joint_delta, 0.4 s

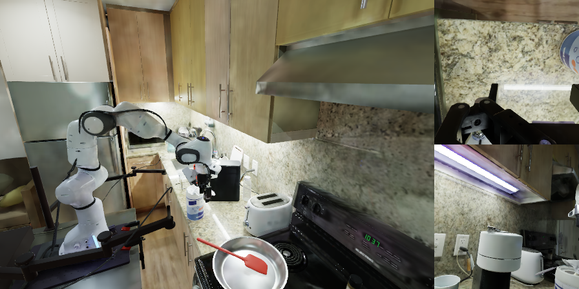R joints -32 9 18 -121 1 130 -16, 551 -125 250, 2 7 -100, 1 100 7, 82. Camera 203 -1040 863, 40 86 -30, 91 -42 0

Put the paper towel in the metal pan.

R529512533541507452433505
